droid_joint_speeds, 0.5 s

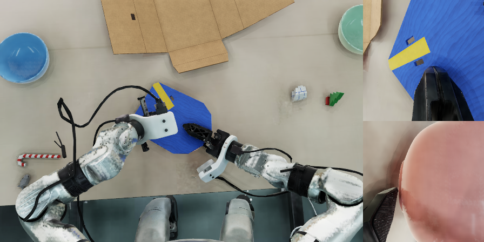R joints -60 -61 90 -14 -26 5 -13, 290 -22 42, 50 78 -37, 17 34 93, 69. L joints -62 58 -57 -19 -28 48 -23, 330 53 59, 48 -48 -74, -88 -21 -44, 0. Camera 140 12 826, 22 -1 -98, -5 -100 0

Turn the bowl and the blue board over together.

[0.01, -0.01, 0.00, -0.01, -0.02, 0.01, -0.02, 0.76, 0.00, 0.00, 0.00, 0.00, 0.00, 0.00, 0.00, 1.00]
